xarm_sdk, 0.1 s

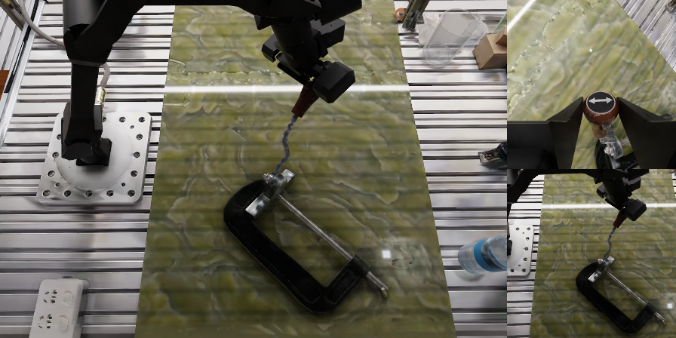R 469 77 155, 36 -5 -93, 58 -77 27, 39. Camera 354 -316 709, 0 37 -93, 100 -1 -1
arm.set_servo_cartesian([469.3, 76.8, 154.5, 164.0, -14.7, 40.8])
arm.set_gripper_position(383)

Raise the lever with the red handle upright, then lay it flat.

arm.set_servo_cartesian([475.3, 83.1, 142.1, 163.2, -13.2, 41.6])
arm.set_gripper_position(356)
